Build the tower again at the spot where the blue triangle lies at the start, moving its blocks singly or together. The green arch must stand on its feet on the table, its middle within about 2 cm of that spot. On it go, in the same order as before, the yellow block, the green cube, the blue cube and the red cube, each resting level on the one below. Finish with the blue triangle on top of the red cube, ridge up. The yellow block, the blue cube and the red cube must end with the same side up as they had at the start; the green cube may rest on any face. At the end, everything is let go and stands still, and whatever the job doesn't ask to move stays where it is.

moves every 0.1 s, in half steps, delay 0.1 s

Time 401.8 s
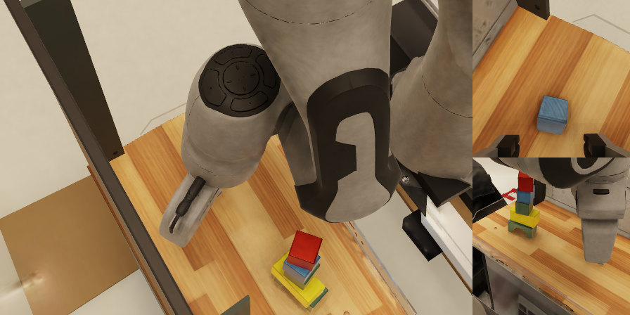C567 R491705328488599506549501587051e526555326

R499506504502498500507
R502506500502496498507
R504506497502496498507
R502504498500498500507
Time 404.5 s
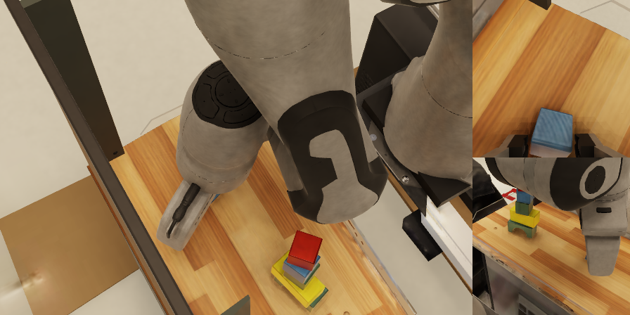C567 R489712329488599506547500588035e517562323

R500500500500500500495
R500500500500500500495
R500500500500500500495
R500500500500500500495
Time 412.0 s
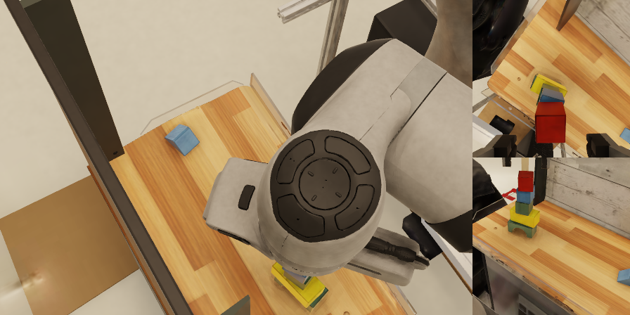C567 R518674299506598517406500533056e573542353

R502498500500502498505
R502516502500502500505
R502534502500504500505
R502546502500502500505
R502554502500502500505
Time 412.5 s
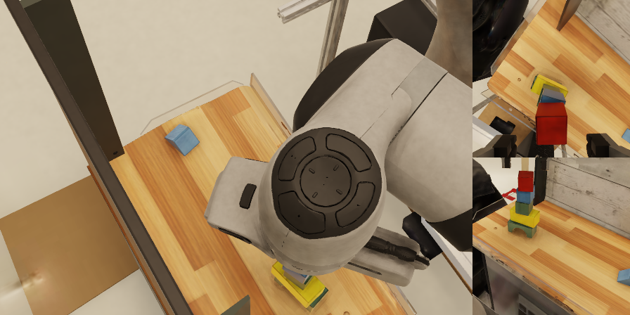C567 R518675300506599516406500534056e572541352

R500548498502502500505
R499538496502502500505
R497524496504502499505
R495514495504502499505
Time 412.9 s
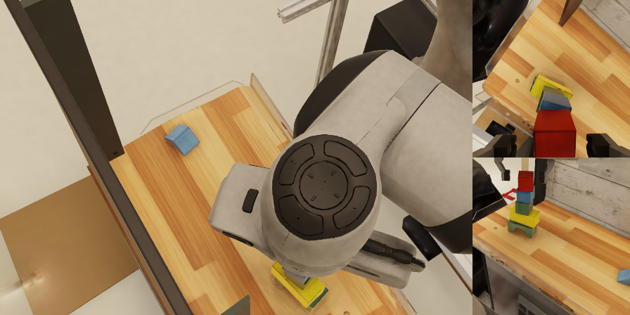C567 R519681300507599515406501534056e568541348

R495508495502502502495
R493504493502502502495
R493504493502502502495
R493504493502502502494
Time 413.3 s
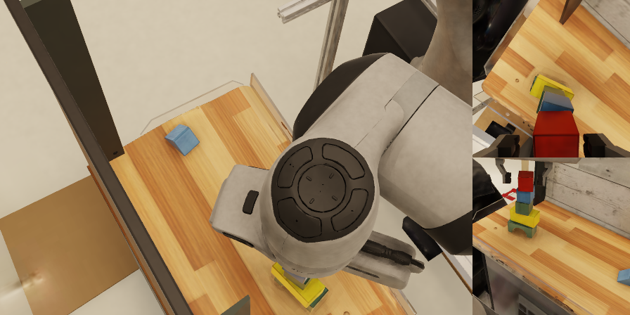C567 R519681300507599515406501535050e566541347

R495504495502500502494
R495504497502500502495
R496504499502498502494
R498502500502498502495
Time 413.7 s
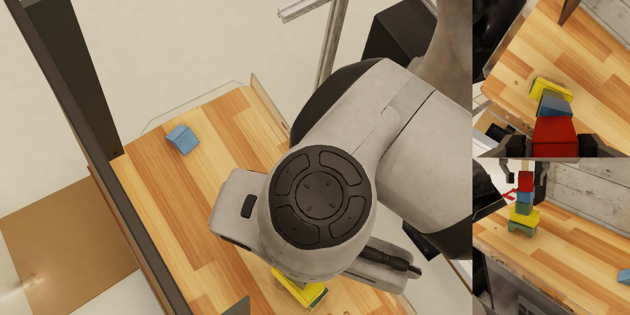C567 R519682300507598516407501536041e565541346

R498500500500498500495
R494474509500504500494
R489450517500510500495
R465442548500530500495
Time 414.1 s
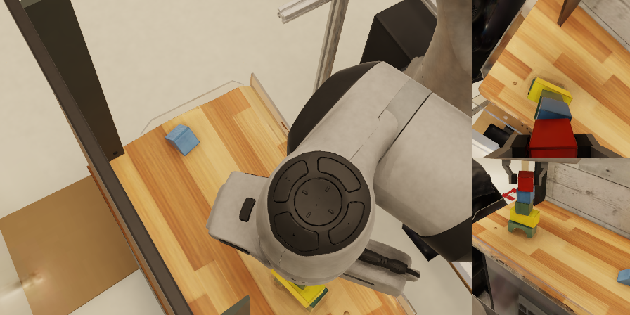C567 R518682300507598517407500536031e565541345

R442436575498550502494
R428462609498564502495
R424490630498570502495
R438528635498566502507
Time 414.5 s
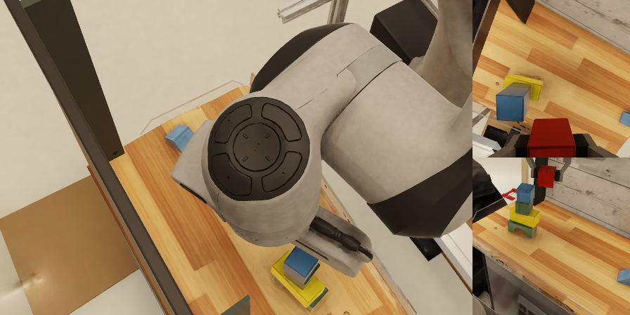C567 R508677309510598516418499557029e567541349

R450558635500560500500
R468592625498550498500
R481616616499544496500
R491632604499536496500
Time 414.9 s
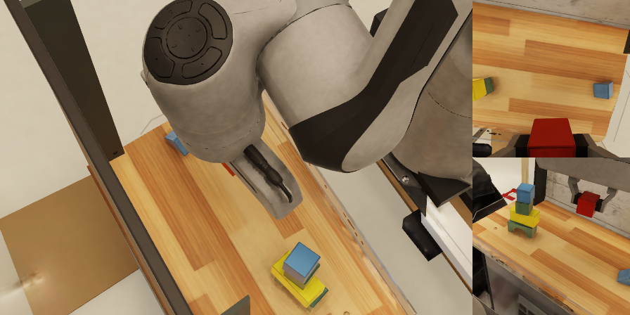C567 R499683329512599511439499579029e559542348

R495640597501532494500
R497626576501524496500
R494612562501516496500
R492574538502508498500
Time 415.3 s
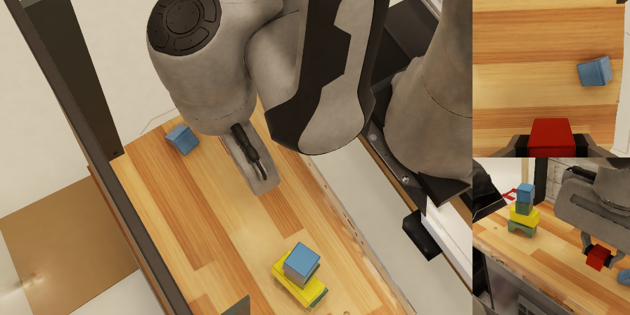C567 R499702342515599508452500588029e535548344

R490540522
R490512510
R491494504
R492488502
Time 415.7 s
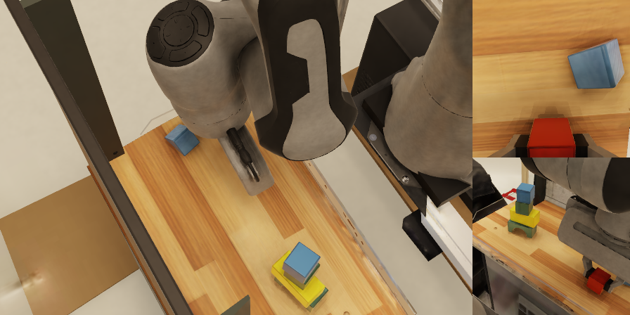C567 R499710346517598508455500589029e521555342

R496488503
R498488502
R500488502
R502490500
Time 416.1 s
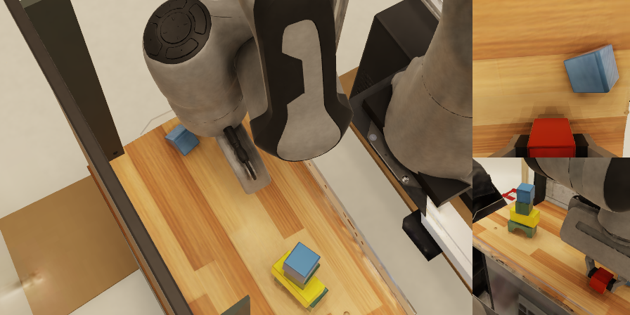C567 R498710346516598508455500589029e521554342

R506492499
R508494500
R510496500
R508498500
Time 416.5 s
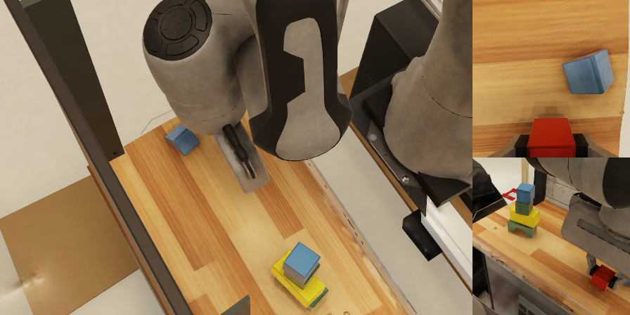C567 R497709346515599508454500589029e523554342

R504500501
hold
hold
hold
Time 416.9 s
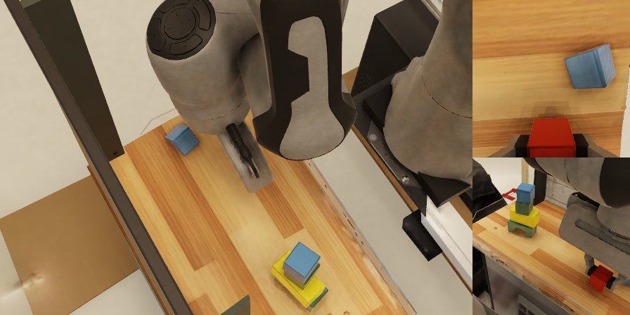C567 R498709346516598508455500589029e523553342

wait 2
R494512501
R492522500
R492524500
R492526500
R494526499
R494526499
R500502500500500500532
R504478499500500500532
R502434489500498498526
R500390480498494498507
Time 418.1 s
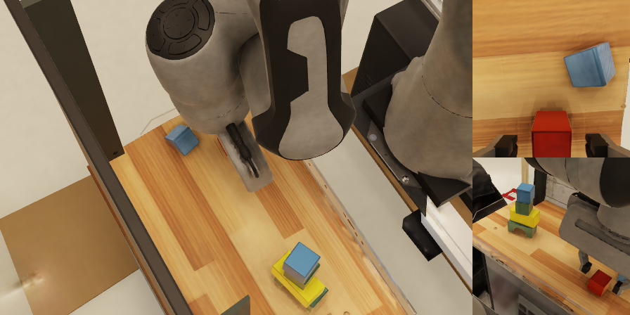C567 R499708346517598508455500589055e526552342

R494360452496490499505
R493344428492486502505
R503352403492480502505
R511368385492476502505
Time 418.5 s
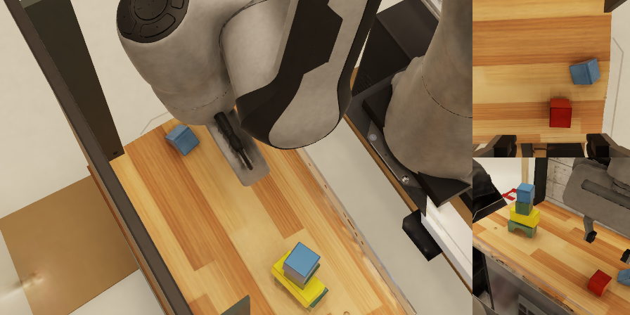C567 R496691340520598508451503587056e546544346

R525394372494472501505
R534416368496470501505
R549440370498468502505
R560456372501468506505
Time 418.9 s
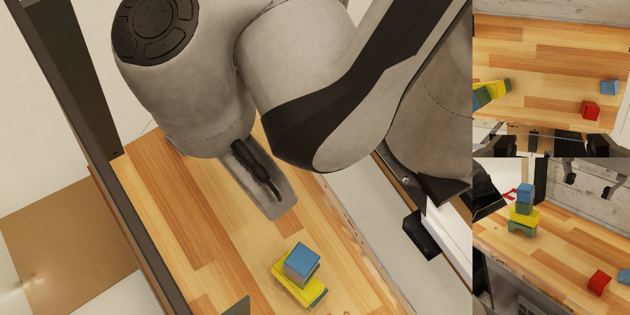C567 R501674321519598507438507578056e567541352

R576488380502468510505
R587514388503470514505
R577554419503476516505
R563584446501484516505
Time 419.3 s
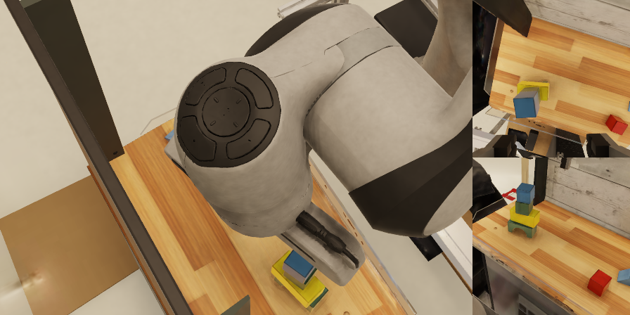C567 R512671303515598510424505565056e573542353

R534576475500494510505
R514560489503500504505
R498538492502504502505
R492522489502506502505
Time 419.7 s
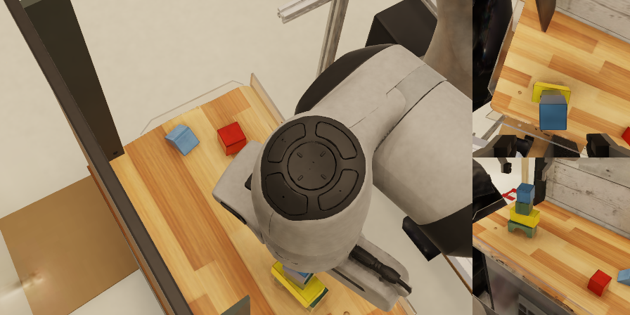C567 R519679299510599510419502559056e570541349

R491516487500506502505
R489514488501506504505
R492514489502504502505
R494512491502502502505
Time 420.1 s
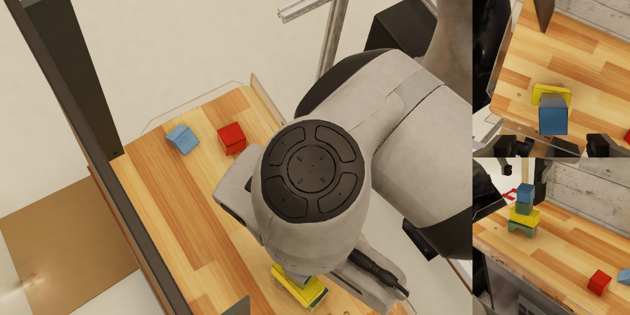C567 R519680298509599510420501560056e568541348

R495510495502500500505
R494504499502500500505
R495500503502500500505
R497496505500500502505
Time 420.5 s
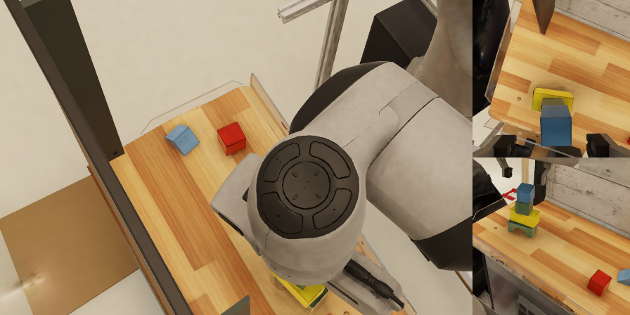C567 R518681297510599511421501561056e565541345

R499496504500498502505
R501496504500498502505
R501496504500498502505
R501496504500498502505
R501496504500498502505
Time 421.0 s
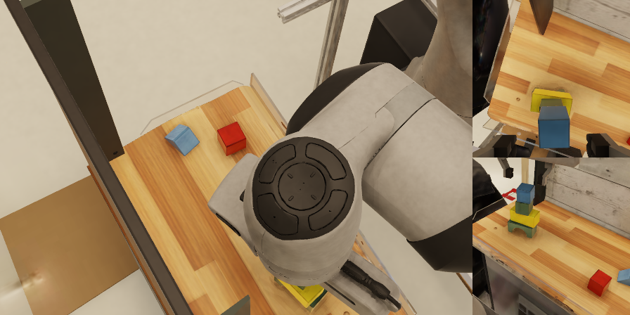C567 R518682297510599511421501561056e565541344

R501496504500500502505
R503496504500500500505
R501512506500502500505
R502528510500502500505
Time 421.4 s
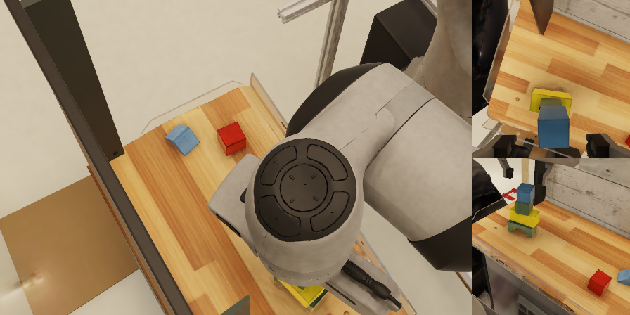C567 R518682297509599511421500561056e565541344

R502542510500502500505
R504552507500502500505
R503550504500502498505
R502544500502502498505
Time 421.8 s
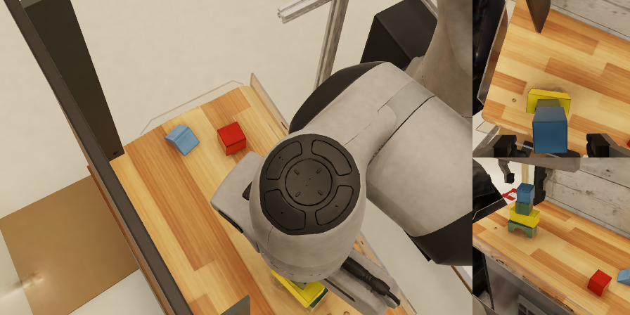C567 R518684298508599510421500561056e563541343

R502532500502502498505
R500522498502500498505
R497516496502500498495
R497512495500500498495
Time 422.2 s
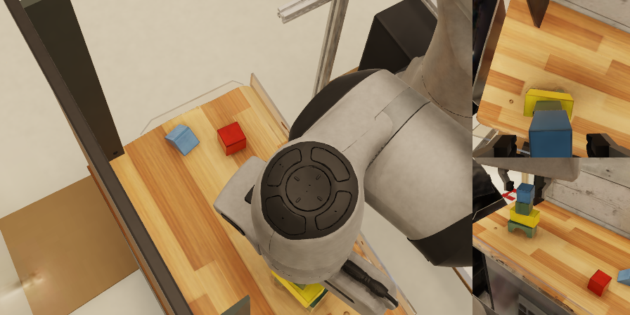C567 R518688299508599511421500562056e559542339

R497512495500500498495
R497512495500500498494
R497512496502500498494
R497510496502500498495
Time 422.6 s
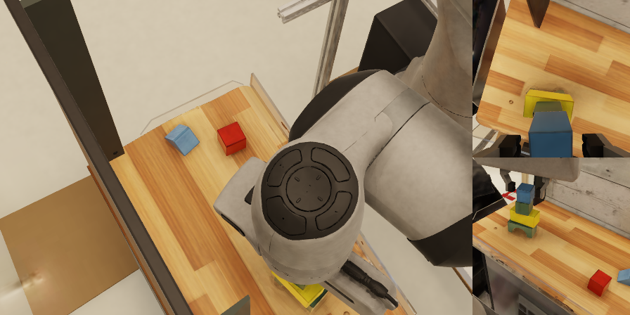C567 R518688299508599510421500562045e558542339

R497506496502500498494
R497502496500500500495
R500500498500500500495
R497472507500504500494
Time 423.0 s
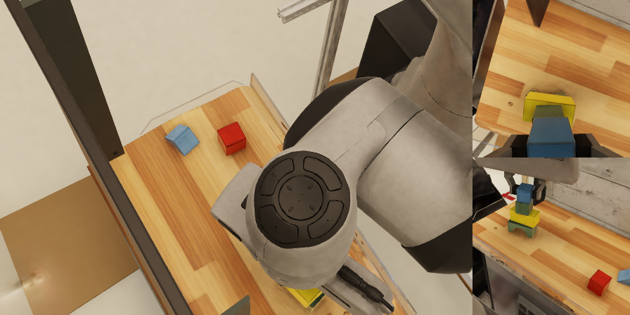C567 R518689298509599511421500562033e556542337

R495446515500506502495
R463438548500522502495
R432432579501538504494
R415458615501550504495
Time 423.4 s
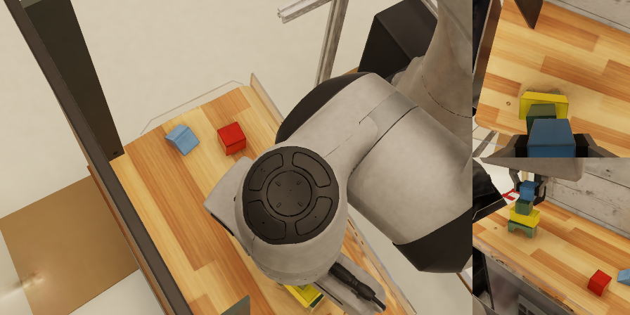C567 R515687300510599512425500566029e558542339

R411488636501554504495
R430522647502550502507
R446546646502546500500
R470570641500540498500
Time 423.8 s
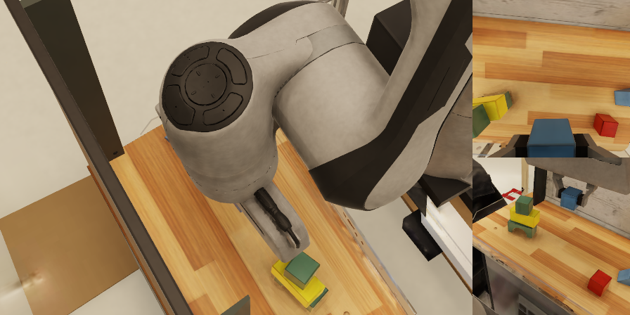C567 R501685320510599509444498583029e557542345

R488586639497536496500
R505594624497528496500
R512594610497520496500
R514566569498510498500
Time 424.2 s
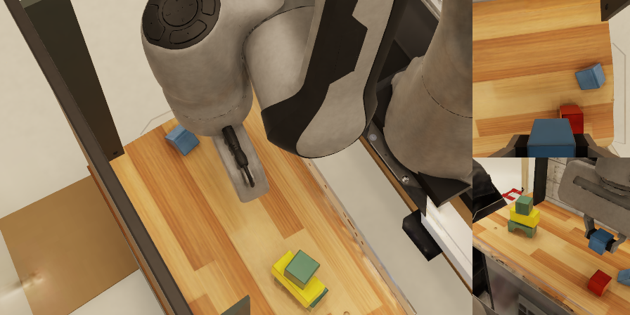C567 R497696340512599506461499592029e542545345

R510538537
R500512512
R496496499
R495490497
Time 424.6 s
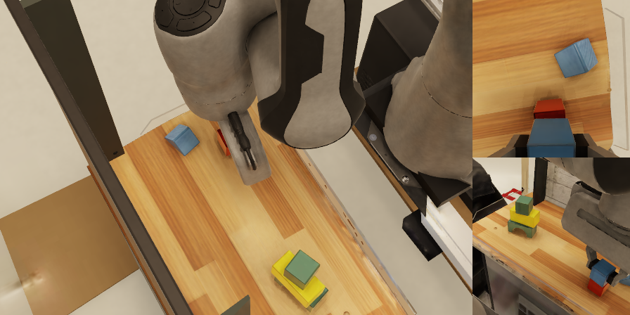C567 R499703347514599505464500593029e530549345

R497490496
R500490498
R499490496
R501490496
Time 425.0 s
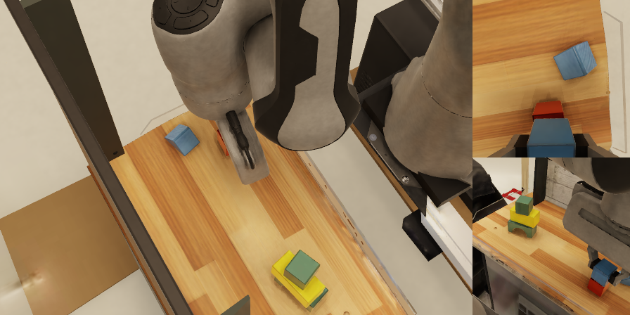C567 R499703347513599505464500593029e530549345

R502492498
R502492500
R504494501
R507496503
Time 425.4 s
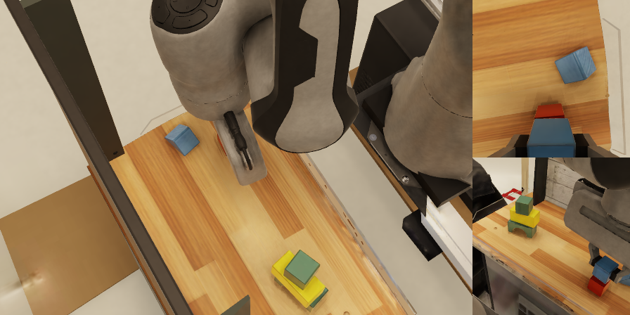C567 R498702346512599505464500593029e531549344

R509498502
R509500502
R505500503
hold
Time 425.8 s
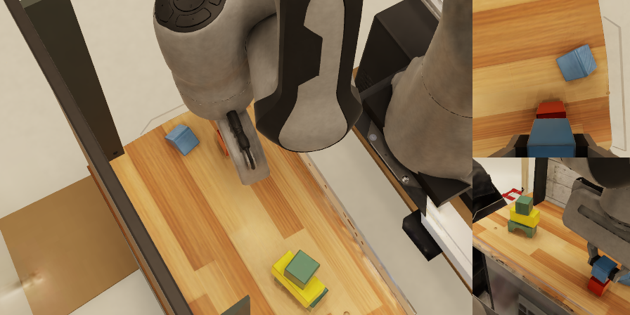C567 R499702346512599504464500593029e532548345

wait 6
R496508501
R496514501
R496516501
R496518501502500500500
